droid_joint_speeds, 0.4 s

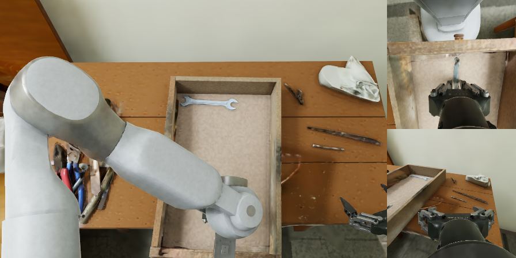R joints -120 72 70 135 20 -32 -37, 307 -336 119, 79 23 -57, 28 -96 0, 102. L joints 152 80 -84 -119 9 18 58, 263 -13 15, 11 -1 -99, 10 99 0, 22. Camera 111 55 943, 40 0 -92, -1 -100 0

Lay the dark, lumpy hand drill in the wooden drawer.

[0.00, 0.00, 0.00, 0.00, 0.00, 0.00, 0.00, 0.00, -0.30, -0.27, -0.27, -0.20, -0.19, -0.20, 0.23, 0.79]
